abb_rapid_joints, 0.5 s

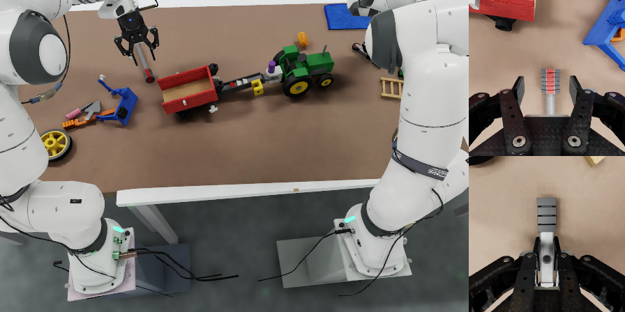R joints 24 30 -39 -107 15 125 124, 597 -540 19, -11 -9 -99, -60 80 0, 17. L joints -9 22 -10 -97 -7 101 153, 550 273 91, -36 -12 -93, -31 95 -1, 58. Camera -235 17 914, 44 -3 -90, -6 -100 0
T_ROB_R: MoveAbsJ [24.1,29.7,-38.7,-107.2,15.2,125.1,124.0], vmax, fine, tool0;
T_ROB_R: g_MoveTo 16.6;
T_ROB_L: MoveAbsJ [-8.7,22.3,-9.7,-97.4,-7.3,101.1,152.7], vmax, fine, tool0;
T_ROB_L: g_MoveTo 57.9;

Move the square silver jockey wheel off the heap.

T_ROB_R: MoveAbsJ [24.0,29.7,-38.7,-107.1,15.3,124.9,124.0], vmax, fine, tool0;
T_ROB_R: g_MoveTo 33.1;
T_ROB_L: MoveAbsJ [-10.1,17.3,-9.4,-106.8,-4.9,112.8,151.2], vmax, fine, tool0;
T_ROB_L: g_MoveTo 58.4;
